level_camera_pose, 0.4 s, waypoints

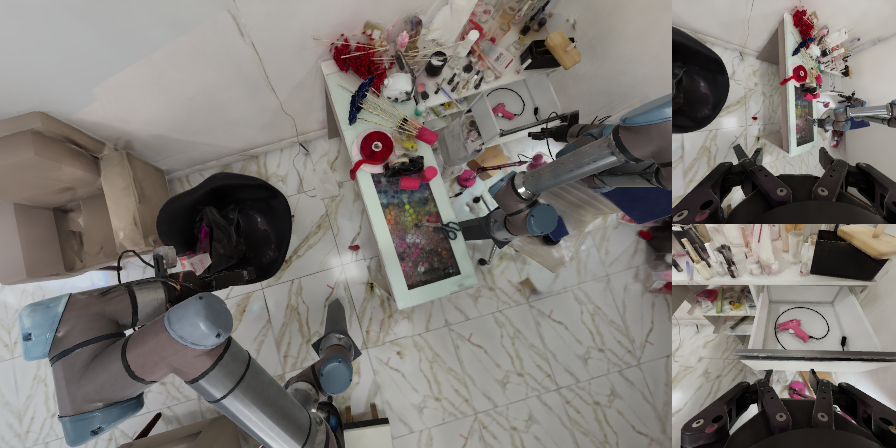R 966 1097 558, -15 87 47, 95 -1 30, 60. L -221 580 -62, 56 82 14, 80 -58 19, 88. Camera 1114, 0 99 10, 100 0 0
R741774389485587547595499530060 L445645234556582514580442519088

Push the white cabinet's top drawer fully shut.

R741782390485587547595500530060 L445645234556582514580443519087
